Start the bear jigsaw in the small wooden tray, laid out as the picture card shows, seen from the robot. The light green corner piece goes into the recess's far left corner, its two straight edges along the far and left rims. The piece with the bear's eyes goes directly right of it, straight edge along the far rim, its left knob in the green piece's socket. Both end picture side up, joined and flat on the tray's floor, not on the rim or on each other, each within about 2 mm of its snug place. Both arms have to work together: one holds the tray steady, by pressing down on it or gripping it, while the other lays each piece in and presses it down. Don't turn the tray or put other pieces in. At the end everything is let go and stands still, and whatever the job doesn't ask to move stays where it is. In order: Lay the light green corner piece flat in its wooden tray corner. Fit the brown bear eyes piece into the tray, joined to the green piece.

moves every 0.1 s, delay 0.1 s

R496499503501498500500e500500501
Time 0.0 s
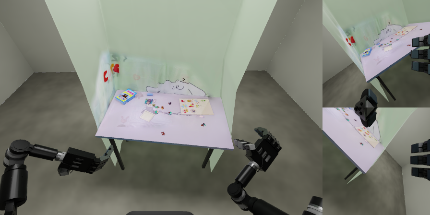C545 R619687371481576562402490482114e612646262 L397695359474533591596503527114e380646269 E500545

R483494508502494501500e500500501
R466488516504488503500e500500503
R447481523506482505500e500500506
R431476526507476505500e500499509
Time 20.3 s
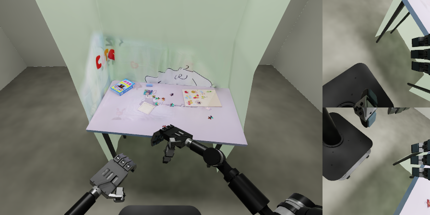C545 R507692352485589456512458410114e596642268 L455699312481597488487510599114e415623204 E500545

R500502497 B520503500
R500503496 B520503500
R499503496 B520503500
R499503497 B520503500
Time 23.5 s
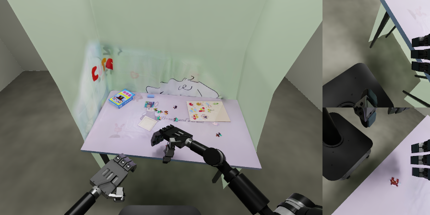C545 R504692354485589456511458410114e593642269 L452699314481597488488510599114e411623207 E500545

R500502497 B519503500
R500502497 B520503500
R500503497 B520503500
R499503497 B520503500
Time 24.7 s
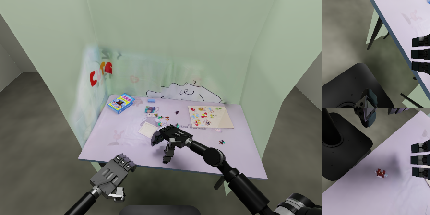C545 R505694352485589456512458410114e595644268 L454701312481597488487510599114e413625205 E500545

R499502497 B519504500
R499502497 B520503500
R500503497 B520503500
R500503497 B520503500
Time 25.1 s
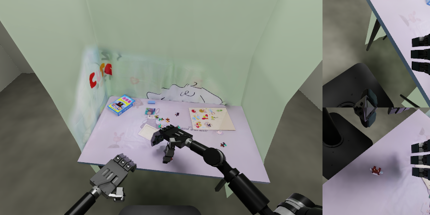C545 R504695357485589456512458410114e594645273 L453702317481597488487510599114e412627210 E500545

R500502497 B520503500
R500502497 B520503500
R500503496 B520503500
R500503496 B520503500
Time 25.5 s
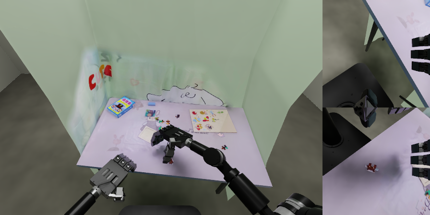C544 R503689357486589456513458410114e593639273 L452696317481597488486510599114e412620209 E500545

R499502497 B520503500
R499503497 B520503500
R500503497 B519503500
R500502497 B519503500
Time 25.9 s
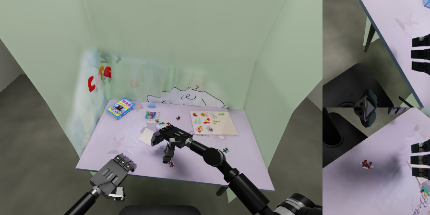C545 R506693355485589456512458410114e595643271 L454700316481597488487510599114e413624208 E500545

R500502497 B519503500
R500503497 B520503500
R500503497 B520503500
R500503497 B520504500
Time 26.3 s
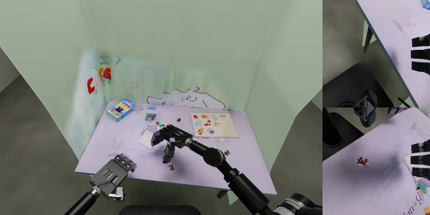C545 R503694356485589456511458410114e591644271 L451701317481597488488510599114e409625210 E500545

R499503496 B520504499
R499502496 B520504500
R500502497 B520503500
R500503497 B520503500
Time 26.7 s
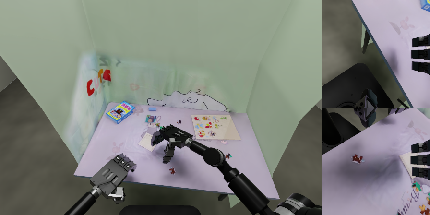C546 R508695352486589456513458410114e598645268 L457702312481597488486510599114e417626204 E500545

R500503497 B520503500
R500502497 B520503500
R500502497 B520503500
R500503497 B519503500
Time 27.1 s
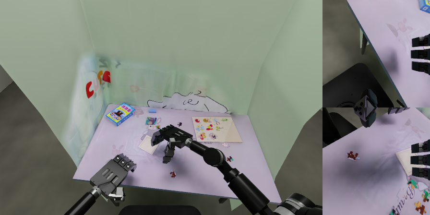C545 R503696354485589456511458410114e591645268 L451702314481597488488510599114e409627207 E500545

R500503497 B519503500
R499503497 B519503500
R499502497 B520503500
R500502497 B520503500
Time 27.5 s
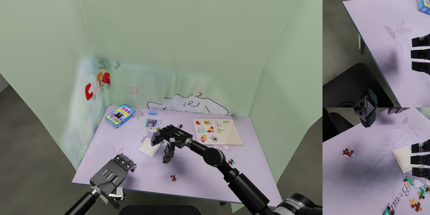C545 R504694351485589456511458410114e592643266 L452700312481597488488510599114e410625204 E500545

R500503497 B520503500
R500503497 B520503500
R500502497 B520504500
R500502496 B520504500
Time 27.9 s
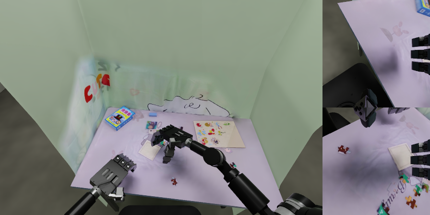C546 R505696347485589456512458410114e594646263 L453703307481597488487510599114e413627200 E500545

R500503496 B520504500
R500503497 B520503500
R499503497 B519503500
R499503497 B519503500
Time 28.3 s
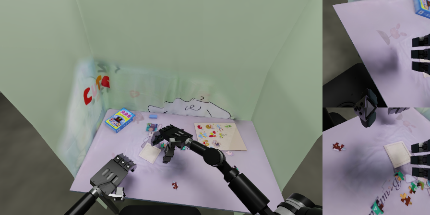C545 R504695352485589456512458410114e594645267 L453701312481597488487510599114e412626204 E500545

R500502497 B519503500
R500502497 B520503500
R500502497 B520503500
R500503497 B520503500
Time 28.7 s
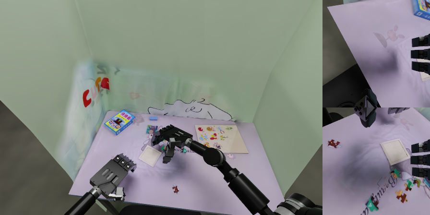C545 R505694356485589456512458410114e594644272 L453701316481597488487510599114e413625209 E500545

R500503497 B520503500
R499502496 B520503500
R499502496 B520503500
R500503497 B520503500
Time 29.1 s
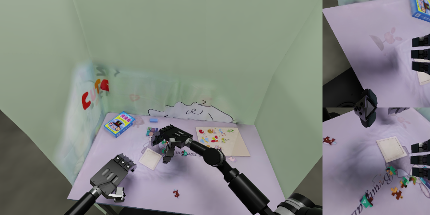C545 R500693353485589456511458410114e588643268 L448700314481597488488510599114e405624207 E500545

R500503497 B520503500
R500503497 B520503500
R500502497 B520504500
R500502497 B519504500
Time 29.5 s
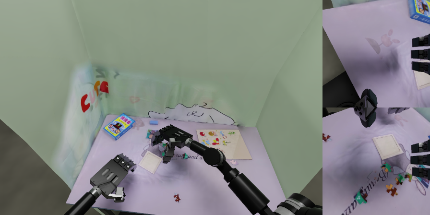C545 R503696350486589456513458410114e593645266 L452702309481597488486510599114e412627201 E500545

R499502498 B519504500
R500502498 B519503500
R500502498 B520503500
R500502498 B520503500
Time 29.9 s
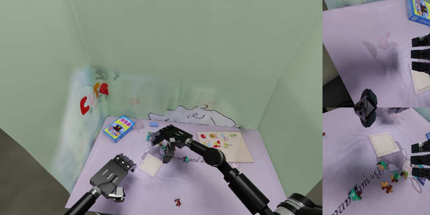C545 R502694355486589456512458410114e592644270 L451701315481597488487510599114e410625207 E500545

R500502498 B515502500
R500502498 B510502500
R500501498 B505501500
R500501498
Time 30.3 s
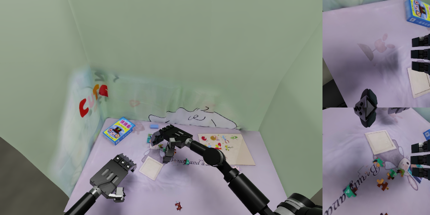C545 R505697352485589456512458410114e595646267 L454703312481597488487510599114e413628204 E500545

R500502498
R500502498
R498507497
R497511497500498499500
R497512496
R498510497499498500500
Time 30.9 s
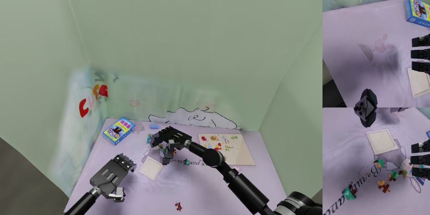C545 R505699350487589456513457410114e596646268 L454703312481597488487510599114e413628204 E500545

R498509497
R498509497499498500500
R498508497
R498507498
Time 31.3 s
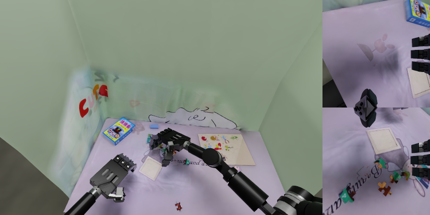C545 R504702350488588455515457411114e597646271 L454703312481597488487510599114e413628204 E500545

R498506497500499500500
R498506497
R499506497500498500500
R499505498
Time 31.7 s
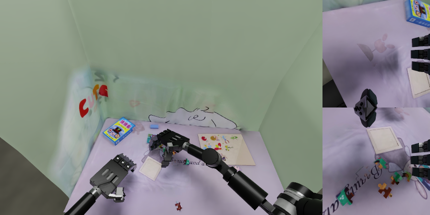C545 R503705349489589455516457411114e599646273 L454703312481597488487510599114e413628204 E500545

R499505498
R499505497
R499504497
R499504498
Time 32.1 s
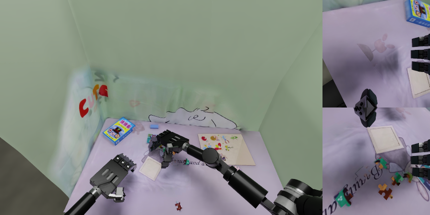C545 R503706349489589455517457411114e600646275 L454703312481597488487510599114e413628204 E500545

R499504498
R500504498
R500504498
R500504498
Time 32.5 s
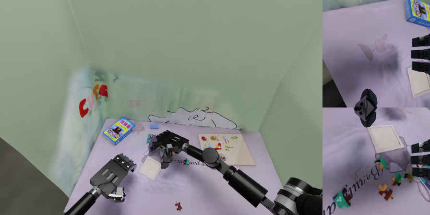C545 R503707349489589455517457411114e600646276 L454703312481597488487510599114e413628204 E500545

R499504498
R499504498
R500504498
R500504498
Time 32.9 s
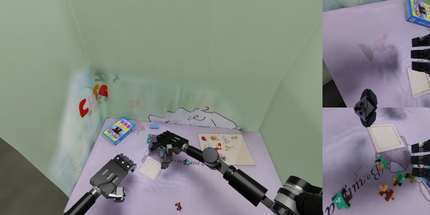C545 R503708349489589455517457411114e601645277 L454703312481597488487510599114e413628204 E500545

R500504498
R500502498
R499502498
R500502498
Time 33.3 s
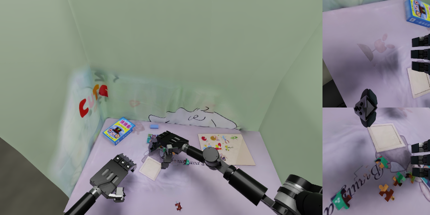C545 R503709349489589455517457411114e601645277 L454703312481597488487510599114e413628204 E500545

R500501498
R499501498
R500502498
R500502498
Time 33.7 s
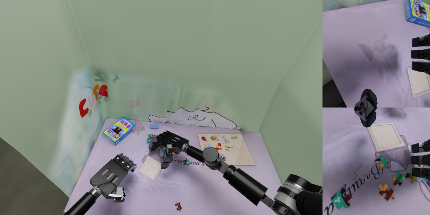C545 R503709349489589455517457411114e601645277 L454703312481597488487510599114e413628204 E500545

R500502498
R499501498
R499501498
R500502498
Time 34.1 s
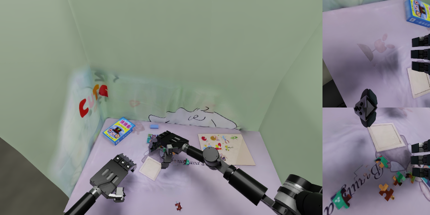C545 R503709349489589455517457411114e601645277 L454703312481597488487510599114e413628204 E500545

R500502498
R500502498
R499500499e498500500
R496496501500499500500e494500499
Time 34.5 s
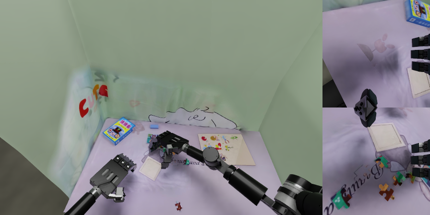C545 R503709349489589455517457411114e601645277 L454703312481597488487510599114e413628204 E500545

R494491506502499500500e488500497
R492487509503499501500e482499495
R492486511503500501500e478498493
R494487510e475497492
